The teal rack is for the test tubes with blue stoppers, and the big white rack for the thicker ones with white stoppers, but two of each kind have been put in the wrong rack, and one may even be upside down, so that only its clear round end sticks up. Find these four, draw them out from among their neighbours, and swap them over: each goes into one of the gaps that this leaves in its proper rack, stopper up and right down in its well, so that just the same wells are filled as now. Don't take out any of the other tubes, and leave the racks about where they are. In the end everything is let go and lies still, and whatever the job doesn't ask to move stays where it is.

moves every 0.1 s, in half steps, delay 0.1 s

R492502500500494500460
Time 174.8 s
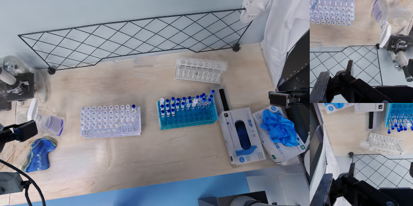C570 R592652311491588546401498486088e601610162 L412651287494587549401502485088e451610141

R484506500499490498460
R459514498497476497460
R438522498495464495460
R408530497493448494467
R388536495491438494476
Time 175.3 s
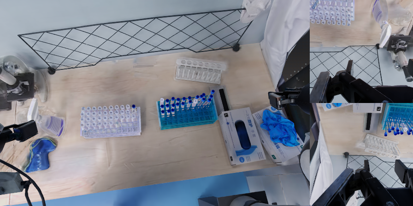C570 R589653311490589545402500478047e603610163 L412651287494587549401502485088e451610141

R373542494489428493486
R367544494489424493500
R365546496487422493500
R364542500487422493500
R365538504489422493500
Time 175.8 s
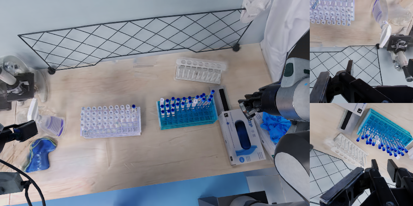C570 R565663309479593531424504435023e615604174 L412651287494587549401502485088e451610141

R364536508489422493500
R363536510489422493500
R363538510489422495500
R361540511488422497500
R361540511489422501500
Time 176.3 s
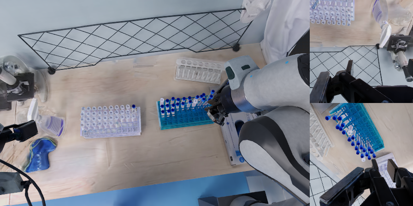C570 R544671307474595515461503408023e619594193 L412651287494587549401502485088e451610141

R361542511489422503500
R363544512490422506500
R363544512489422510500
R363546512489424512500
R365546510488424513500
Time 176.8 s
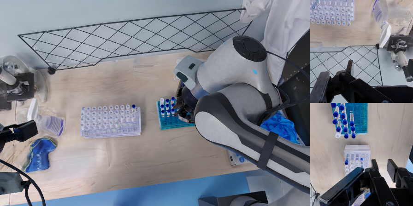C570 R517681306469595492516497401023e607586219 L412651287494587549401502485088e451610141

R366548508488424515500
R366546508487424517500
R366546508487424517500
R365548510487424517500
R363548510487424517500
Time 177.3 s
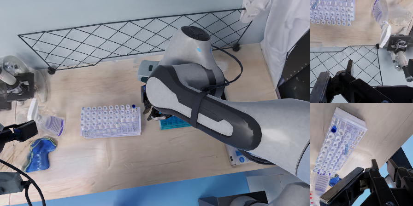C570 R493690304468590469561495421023e582586236 L412651287494587549401502485088e451610141

R363550510487424517500
R362552507487424517500
R380562508490436516500
R400570511490448514500
R435568512491466510500
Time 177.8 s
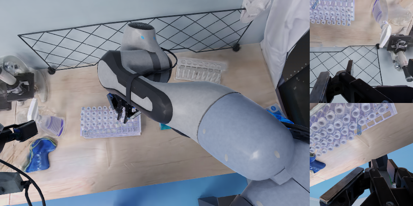C570 R471702304478585451590498456023e554598249 L412651287494587549401502485088e451610141

R462558511492480506500
R480538507494490507500
R487520503494496507500
R489502501494498507500
R489492501497500505500
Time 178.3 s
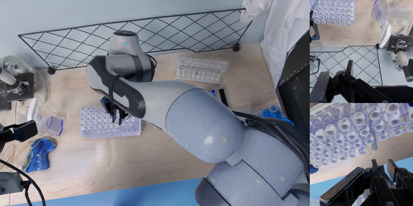C570 R466714305483583447594498467023e544608255 L412651287494587549401502485088e451610141

R487488501497500505500
R488488499497500505500
R488488497497500505500
R490490497497500505500
R490490497497500505500
R490490497497500505500
R490490497497500505500
R490490497497500505500
R492490498
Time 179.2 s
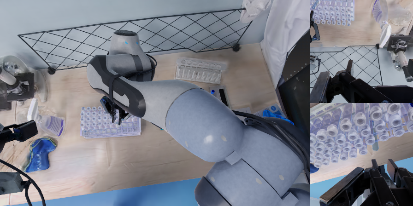C570 R465714305483583447594499467023e544608256 L412651287494587549401502485088e451610141

R494492498
R498494499
R501496498
hold
hold
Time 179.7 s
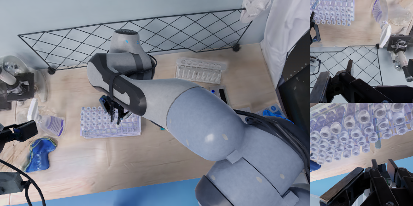C570 R464713305481582446594500467023e545608256 L412651287494587549401502485088e451610141

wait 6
R499506502
R499512502
R499520504
R499526504
R498530506
R497526505
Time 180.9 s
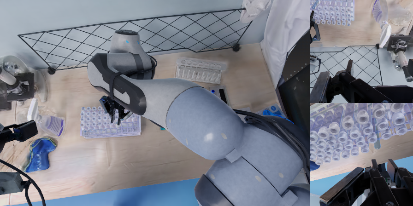C570 R465714305481582445595500467023e545608256 L412651287494587549401502485088e451610141

R496526507
R494526507
R494522509
R494518509
R494514509
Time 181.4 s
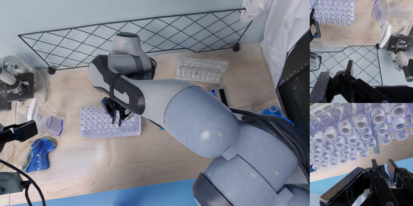C570 R465717304482581444595499468023e544610257 L412651287494587549401502485088e451610141

R493512511
R491512510
R491512510
R494512509
R494512509
R494512509
R494512509
R494512509
R494512507
R497508505
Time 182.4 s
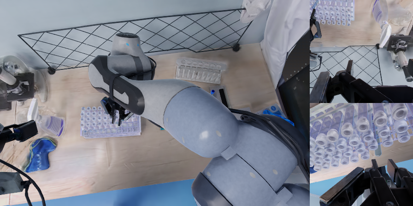C570 R465718305481582445595500467023e543610257 L412651287494587549401502485088e451610141

R499504502
R499502502
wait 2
R499502502
R497506503
R498510501
R498514501
R499516502
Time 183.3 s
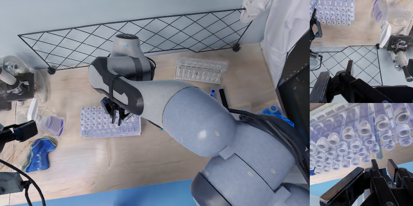C570 R464719305481582446594500467023e543610258 L412651287494587549401502485088e451610141

R499516502
R499514502
R499512502
R498508501
R498504499
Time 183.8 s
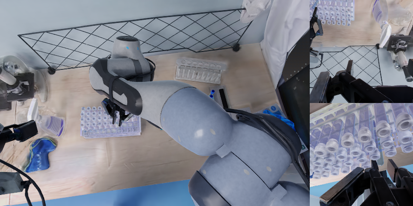C570 R465722306481582446594500467023e542612258 L412651287494587549401502485088e451610141

hold
hold
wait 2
R499498502500500500477
R499498502500500500477
R500498500500500500478
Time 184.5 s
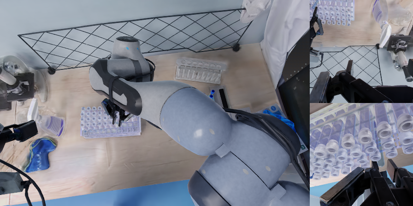C570 R464723306481582446594500467017e542612258 L412651287494587549401502485088e451610141

R500500500500500500490
R500500500500500500490
R500500500500500500490
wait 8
R507492498
R513486497
R518474494
R520462493
R521448491
R522440487
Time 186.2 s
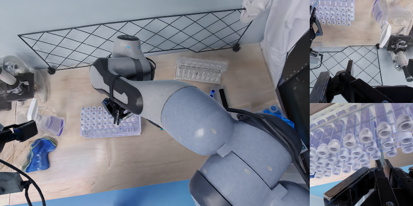C570 R464721306480582446594501467011e543611258 L412651287494587549401502485088e451610141

R522436485
R524436486
R526440486498498493490
R527442484498498491490
R526440486498500491490
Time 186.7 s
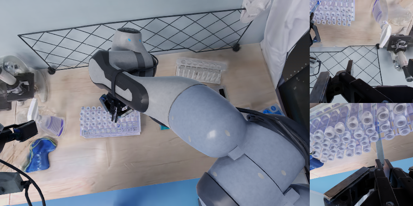C570 R464712306478581446594504467011e546608257 L412651287494587549401502485088e451610141

R526438488501500490490
R525436490501500490490
R525436490501500490490
R523436492500500492490
R525436492500498492490
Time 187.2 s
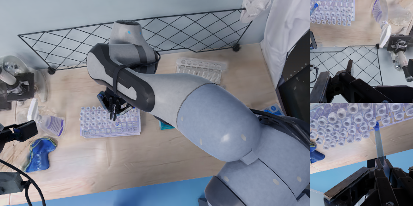C570 R464702306478581446594504467011e549605255 L412651287494587549401502485088e451610141

R520434493499498489490
R516432496499500489490
R514430502502512486490
R515428506503522482490
R530440510505540474490 L505502503499498496460
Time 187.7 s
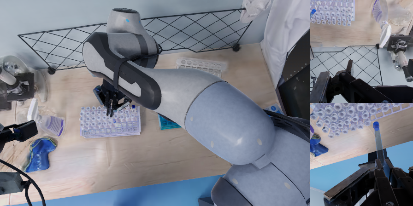C570 R463692307477581447593503465011e551602254 L412651287494587549401502485088e451610141

R545452512506554470490 L508504508498496491460
R556464517507564467490 L522508518495492480460
R564474515509570467490 L534512529492488469465
R568478509509572467490 L550518544487484453481
R567480503509574467490 L562518555484482442490
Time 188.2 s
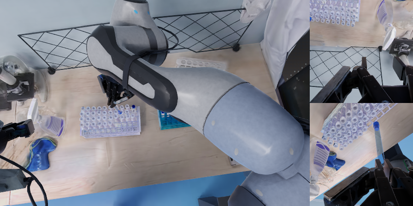C570 R466683313473587458575491434011e557597250 L414653289499588548402509481043e450608143

R566480501509574467490 L572518566480480435500
R564480500508574469490 L576516574479478430500
R564480502508574469490 L577516576477476428500
R565480505508576469490 L577516578477476428500
R564480507508576469490 L575516576477476428500
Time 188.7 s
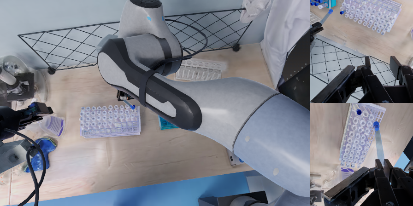C570 R474680317474593475534484407011e565591244 L427658299529586542417544466038e442597156

R563480506508574469490 L575516576477476428500
R560480507508574471490 L574514573477476428500
R560480509507576473490 L573514575477476428500
R557482511502576476490 L573514575477476428500
R557482511499578479490 L573514577477476430500
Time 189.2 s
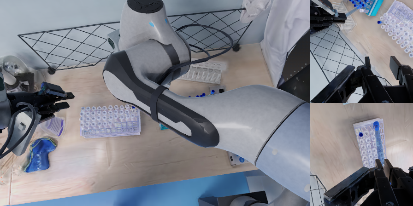C570 R482676322483598489484486402011e571589240 L441663310559570540451570449038e433590172

R557484513493578486490 L571514576477476430500
R559484511490578489490 L571514576479476430500
R558484509485576494490 L569514576480478435500
R558484507480576499490 L566514573483480440500
R553486503475574508490 L566510565489486454500
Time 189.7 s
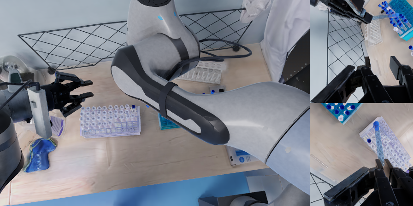C570 R488673327484598492438484423011e573588240 L455667322579544543495575434038e428586189

R548486500471572517490 L568508557493490465500
R543488495467570524490 L565500546497494479500
R539490494467568531490 L563494537499496487500
R533492494468566535490 L555490529502498494500
R529494491468566537490 L547490525
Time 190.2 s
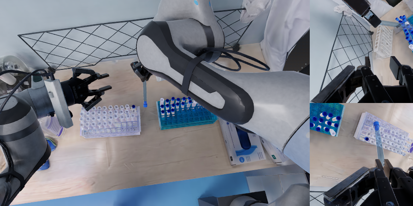C570 R493671331466593485416463461011e578587240 L467670329583531546513570429038e430585200

R530494489467564539490 L538492522
R528492489467564539490 L531494523
R528492489467564539490 L522496520
R528490489467564539490 L514496518
R528490487465564540490 L508498519
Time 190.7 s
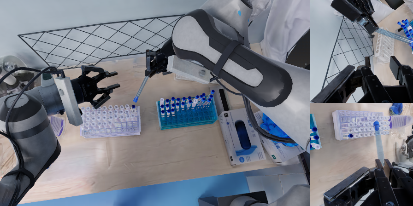C570 R496670335438578488421438504011e585586238 L473669330584531545513570429038e431584201

R528490487465562540490 L506498518
R529490485465562540490 L504498518
R528490487465562540490 L504498518
R527490484465560538490 L504496518
R527490484465558538490 L504496518
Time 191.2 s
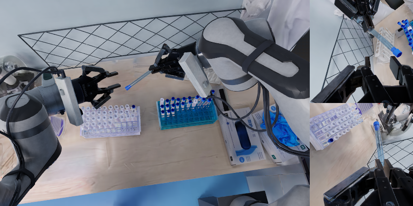C570 R499670338419558505450426544011e591585234 L473669330584531545513570429038e431584201

R525490482471550534490 L504496518
R522490481473542530490 L504496518
R514488477479530524490 L504498518
R509490475485522519490 L504498516
R505490474491512512490 L506500510
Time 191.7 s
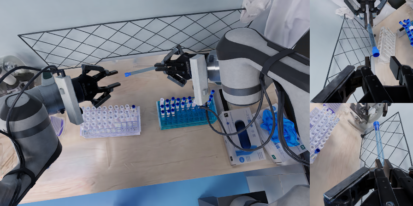C570 R503669340413544522481428567011e596585230 L473669331583530546514570430038e431584201

R501492473494506507490 L504502507
R501492473 L503500505
R498492475 L503500505
R498492475 L503500505
R498492475 L503500505
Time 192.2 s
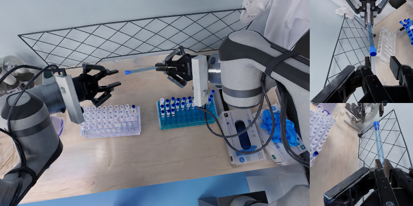C570 R503669340413542525485429569011e597585230 L474669331583530546514570430038e431584202

R498492475 L503500505
R498492475 L503500505
R500492475 L503500505
R503492482
R504494491
R505498497
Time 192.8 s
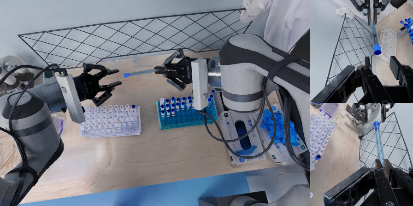C570 R503668337412541524486429569011e599585228 L474669332583530547514570430038e431584202

hold
hold
hold
hold
hold
hold
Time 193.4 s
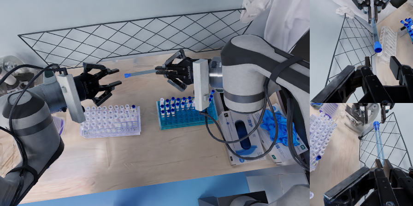C570 R503668337412541525486429569011e600585228 L474669332583530547513570430038e431584202

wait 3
L502500499
L506498500501502498500
L512498501
L518498501501504496500
L520498501
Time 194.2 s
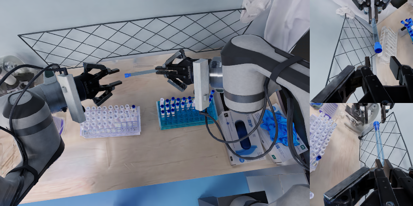C570 R503668337412541525487430570011e600585228 L475669332583530547514571430038e431584202

L522498502
L520498503
L518498503
L518498503
L516500502
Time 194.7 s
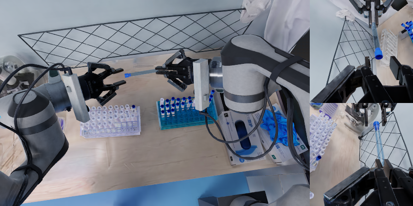C570 R503668337412541525487430570011e600585228 L478668332584529546514571430038e432584203

L515500504
L514500504
L509502504
L505502503
L503502503
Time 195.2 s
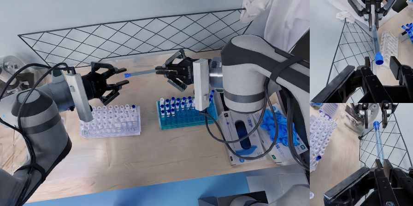C570 R503668337412541525487430570011e600585228 L480668333584528546514571430038e432584203

hold
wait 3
L501500502500500500462
L499500502500500500462
L499500502500500500463
L498500499500500500478
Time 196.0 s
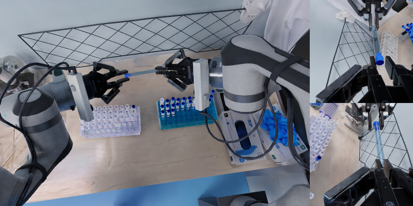C570 R503668337412541525487429570011e600585228 L480668333584529546514571430017e432584204

L498500499500500500489
L498500499500500500489
L498500499500500500489
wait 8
R500500500500500500523
R500500500500500500523
R500500500500500500523
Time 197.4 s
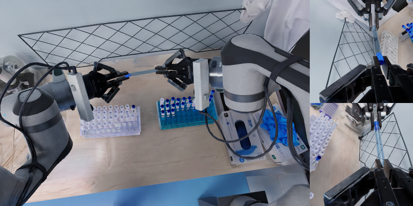C570 R503668337412541524486429570016e600585228 L480668333584529546514571430012e432584204

R500500500500500500513
hold
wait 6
R510500503
R519500505
R531500506
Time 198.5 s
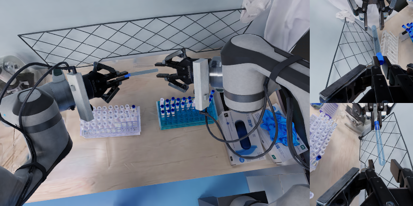C570 R504668337412541524486429570034e600585228 L480668333584529546514571430012e432584204

R541498509
R554498508
R563496506502498501500
R574496501508486494500 L496500493501502504490
R583496497512476487500 L490498489500502508490
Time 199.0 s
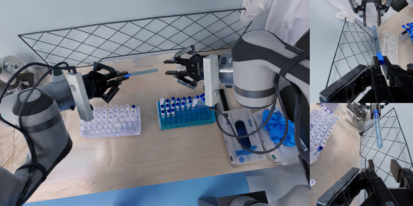C570 R512669340413543523484429569034e601585228 L480668333584529546514571431012e432584204

R567492491520462478500 L476496475501504521490
R543490486526452474500 L464494464500506531490
R521490483529444468500 L446484447499508545490
R508496484531440467500 L435474431497506553490
R507504489534438463500 L426468419498506562490
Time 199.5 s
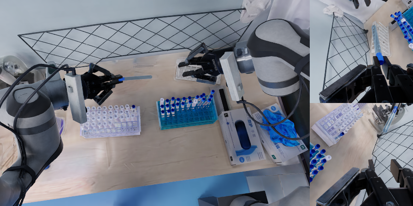C570 R523670337417556505454428552034e602585228 L474670330580544542497572431012e432585199

R508510494534438463500 L420468409500506564490
R507512496534436463500 L419474400501506568490
R505510495534436463500 L417480400501506568490
R503508495534436463500 L416484402500506570490
R502504494534434463500 L418486402500506570490
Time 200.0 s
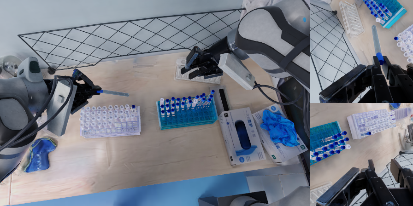C570 R527671335433574490426436518034e598585231 L459666319560571537465564432012e432587180

R502502492534434465500 L416488404500506572490
R502500492532432465500 L416488404500506572490
R500502492532432465500 L414488403500504572490
R499500489532432465500 L412486403500504572490
R494504490533430469500 L413488405500504570490
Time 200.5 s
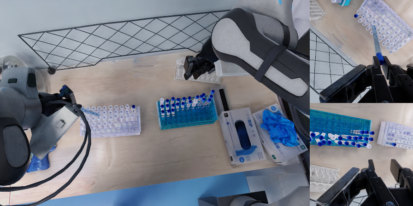C570 R531673333462591484412459475034e594585233 L443662304524591534434541437012e442593163

R493506488532428473500 L415488407502504571490
R485512488532426481500 L424490418503502561490
R478518488532424488500 L434492427502502554490
R468528489531422500507 L449494441502502540490
R460540486529420510507 L461498453502502532490
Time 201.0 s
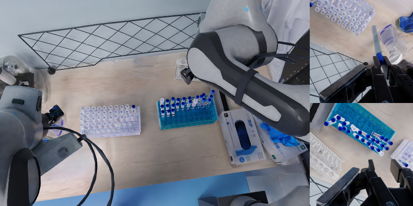C570 R531676333488599493430486430034e592585232 L428659291486593533420509441012e453603150

R453550483525420521506 L474500466503502521490
R447554482523420531500 L481502477502500515490
R437556481517424539489 L486502482501500511490
R432556484513426547489 L488500484500500508490
R430558490510428548489 L487500486500500508490
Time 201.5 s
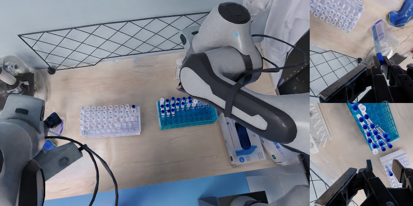C570 R524686332478597497472491404035e591585233 L425659287479592534419503441012e456607146

R429562496510430548500 L487500486500500508490
R430566500511432546500 L487500486500498508490
R429566504513434545500 L487500486502498509490
R434574508511444538500 L489500487502498507490
R440578509510452534500 L489500487500498506490
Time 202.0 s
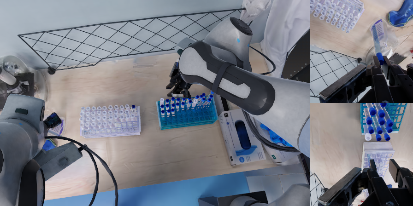C570 R514698329454588486518493402029e583587240 L425659287478592534419502441012e456607146

R456574511507468522500 L489500487500498506490
R470568513507480514500 L489500487500500506490
R478548513504490509500 L489500487500500506490
R479530509503494511500 L489500487500500506490
R480510505503496511500 L489500487500500506490
